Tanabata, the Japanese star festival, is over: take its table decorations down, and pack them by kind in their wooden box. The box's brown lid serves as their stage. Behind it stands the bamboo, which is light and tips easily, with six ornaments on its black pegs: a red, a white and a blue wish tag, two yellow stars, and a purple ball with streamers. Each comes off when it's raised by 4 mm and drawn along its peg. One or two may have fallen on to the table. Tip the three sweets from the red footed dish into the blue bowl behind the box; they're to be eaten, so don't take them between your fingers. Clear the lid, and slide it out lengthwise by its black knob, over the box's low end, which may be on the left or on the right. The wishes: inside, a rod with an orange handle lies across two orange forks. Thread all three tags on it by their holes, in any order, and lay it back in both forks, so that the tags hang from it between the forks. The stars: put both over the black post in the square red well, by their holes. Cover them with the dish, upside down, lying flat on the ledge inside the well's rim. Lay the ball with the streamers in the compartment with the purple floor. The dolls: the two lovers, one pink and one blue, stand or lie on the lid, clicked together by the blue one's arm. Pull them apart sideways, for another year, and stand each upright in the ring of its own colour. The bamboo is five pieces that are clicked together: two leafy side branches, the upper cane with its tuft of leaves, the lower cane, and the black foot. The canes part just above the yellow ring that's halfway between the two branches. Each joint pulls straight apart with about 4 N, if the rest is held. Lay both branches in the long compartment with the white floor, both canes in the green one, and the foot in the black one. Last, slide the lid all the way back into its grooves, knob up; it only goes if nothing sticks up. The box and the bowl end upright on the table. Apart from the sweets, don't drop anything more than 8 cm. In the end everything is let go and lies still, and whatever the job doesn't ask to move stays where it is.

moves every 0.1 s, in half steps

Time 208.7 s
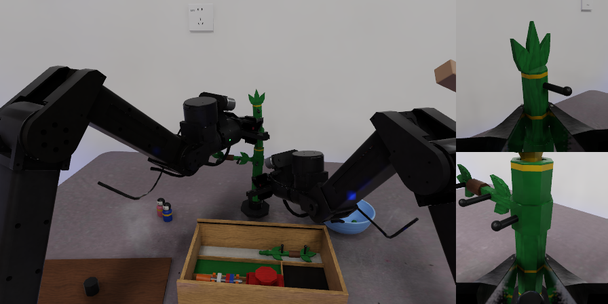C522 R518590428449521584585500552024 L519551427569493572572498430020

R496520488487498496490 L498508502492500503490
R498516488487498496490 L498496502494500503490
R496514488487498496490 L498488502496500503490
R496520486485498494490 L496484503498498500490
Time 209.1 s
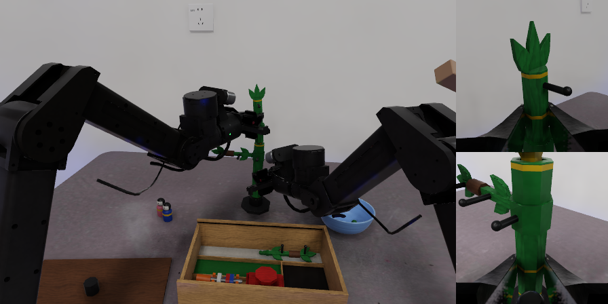C522 R518586428450521584586500552024 L519547427570493571571497430020

R498530486483498495490 L496484503
R497538484481498495490 L496484503500498500490
R498544486483498495490 L496484503
R498548486483498495490 L494480503
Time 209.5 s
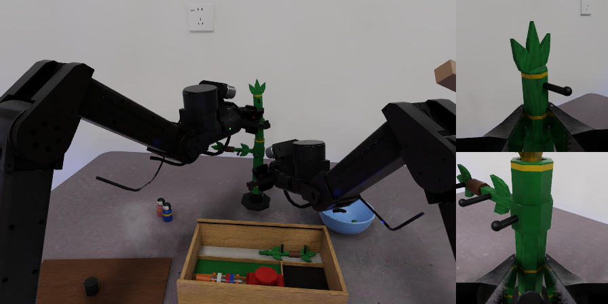C522 R518584428450521584586500552024 L519545427570494572572497430020

R496550488485496494490 L494476503498498500490
R496552490487496496490 L496474503496498503490
R496556490489496496490 L496474503494500503490
R496562490489498496490 L496476501494500503490
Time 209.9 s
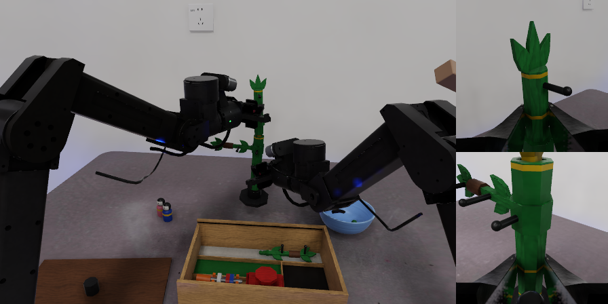C522 R518582428448516584585499552024 L519543428570499572572497430020

R498564488485498494490 L496478501
R500566488481498493490 L496480501
R502568488479498493490 L496480501
R502568488479498493490 L496482501
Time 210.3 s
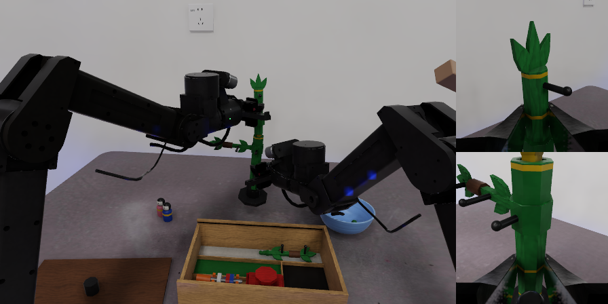C522 R517582428448514584585498553024 L519543428570501572572496430020

R502568488479498493490 L496482501
R502568488479498493490 L496482501
R502570488478498491490 L496484501
R502572488476498492490 L496488501
